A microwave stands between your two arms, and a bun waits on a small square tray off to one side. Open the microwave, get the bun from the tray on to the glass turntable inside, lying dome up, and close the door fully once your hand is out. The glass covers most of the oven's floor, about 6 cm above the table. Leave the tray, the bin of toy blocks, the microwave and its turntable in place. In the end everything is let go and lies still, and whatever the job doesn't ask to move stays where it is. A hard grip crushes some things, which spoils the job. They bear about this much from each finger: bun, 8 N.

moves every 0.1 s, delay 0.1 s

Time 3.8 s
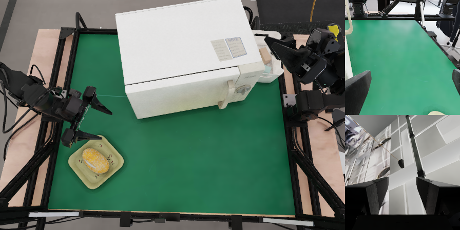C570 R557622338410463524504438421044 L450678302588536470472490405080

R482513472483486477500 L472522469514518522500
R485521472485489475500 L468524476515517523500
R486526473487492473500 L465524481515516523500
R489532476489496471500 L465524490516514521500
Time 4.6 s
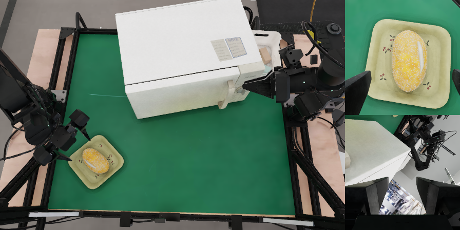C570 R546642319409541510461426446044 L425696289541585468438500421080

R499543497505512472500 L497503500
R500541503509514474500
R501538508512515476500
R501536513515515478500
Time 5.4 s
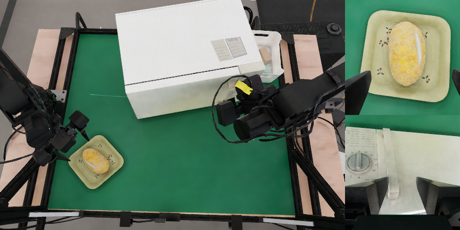C570 R545673325468575558408490461044 L424698289538587469437500423080

R500511509508506492500
R500504504503503497500
R500502501
hold
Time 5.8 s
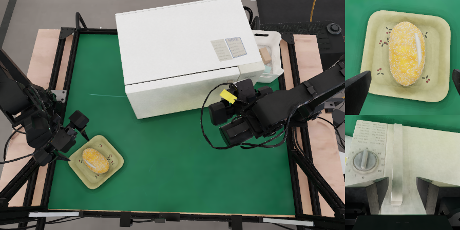C570 R545676327476572564406498466044 L424698289538587469437500423080

hold
hold
R500505504 L504510497
R499510508 L510518494
R499512511 L511524494
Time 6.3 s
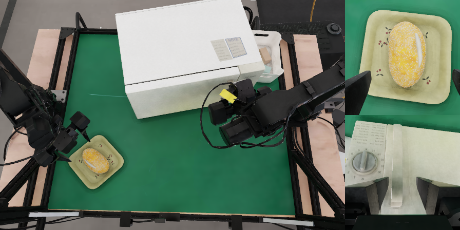C570 R545677328476572564406498466044 L425700288538587469437500423080

R499512511 L511525494
R499510509 L508524495
R499508507 L506521496
R499504504501500500495 L503519497
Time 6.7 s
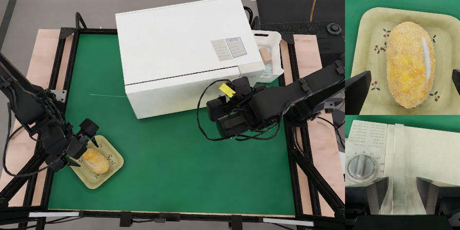C570 R544682332476573564406498466044 L429710286538587469437500423080

R500502501501500500495 L502518498
R500500500500500500495 L502517499500501500495
R500501500500500499495 L502516499500501500495
R500500500500500500495 L502509499500500499495
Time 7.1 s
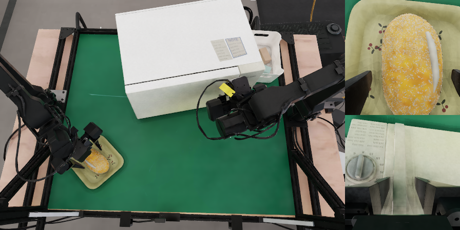C570 R544682333476572565406499466038 L430716285538587469436500423077

R500500500500500500495 L501503500500500500495
R500500500500500500495 L500500501500500500495
R500500500500500500495 L500500501500500500495
R500500500500500500495 L499501500501500500495
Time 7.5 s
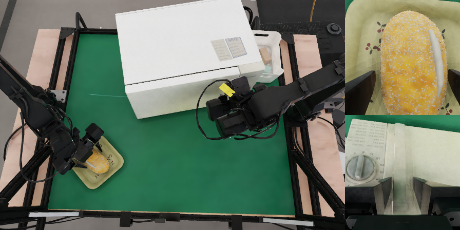C570 R544682332476572565406499466031 L430718285538587468436500423070

R500500500500500500495 L500500500501500500495
R500500500500500500495 L500500500500499500495
R500500500500500500495 L500500500500500500495
R500500500500500500495 L499501501500500500495
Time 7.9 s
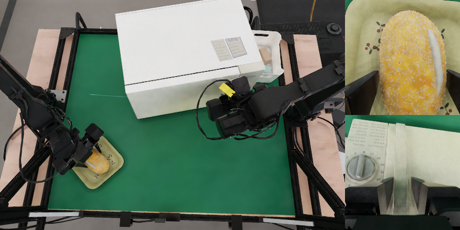C570 R545682333476572565406500466025 L430718285538587469436500423063

R499500500499500500495 L500500500500500500495
R499500499499500500495 L500500500500500500495
R499499500500500501495
R499499500500500501495
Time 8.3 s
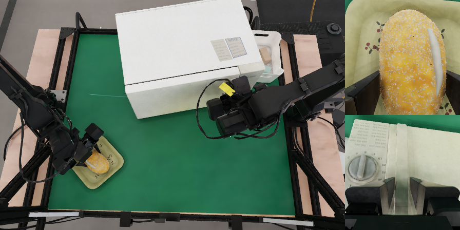C570 R545683333477573565406500466022 L430718285538587469436500423057

R499500499500500501508
hold
hold
hold
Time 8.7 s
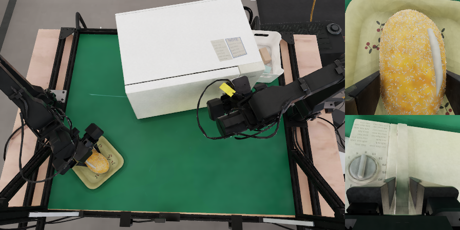C570 R545683333477572565406500466020 L430718285538587469436500423056

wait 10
R499500492 L500500500500500500495
R499500484 L500500500500500500495
R499499477
R498499475
R497499471
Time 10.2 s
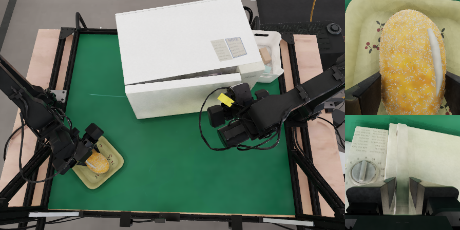C570 R545683325477572565406500466021 L430718285538587469436500423052

R496499468
R495500467 L500491500
R494499469499500500500 L500482500
R494499476 L501472499
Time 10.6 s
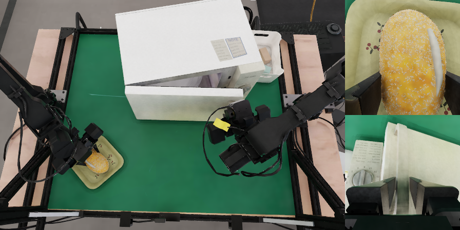C570 R544683312477573565406500466021 L430715285538587469436500423052

R495499482 L502467498
R497500491 L503466497
R498499497 L504467497
L503476499
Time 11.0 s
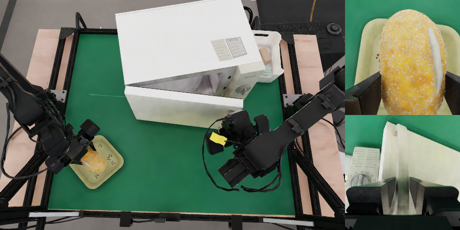C570 R543683308477573564406500466020 L431702284538587469436500423052

L502483499
L501492499
L500497499
hold
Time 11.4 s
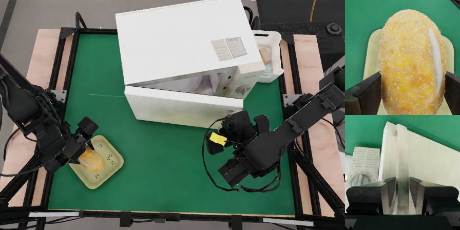C570 R543683308477573564406500466020 L431698284538587469436500423052

hold
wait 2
R499499500500500501519
R499498500500500501519
R500498497500499500512
